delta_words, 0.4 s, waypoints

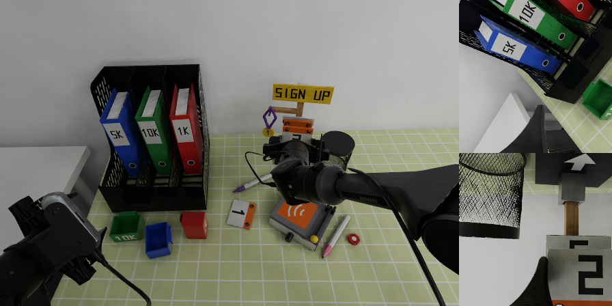R 145 472 454, 24 44 87, -97 6 23, 71. L -261 381 211, 2 54 84, 52 71 -47, 69. Camera 591, -3 74 67, 100 5 0

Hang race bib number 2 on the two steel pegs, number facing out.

R left 1 down 4 away 2 tipaway 0 close 6 L right 0 tipaway 0 close 1
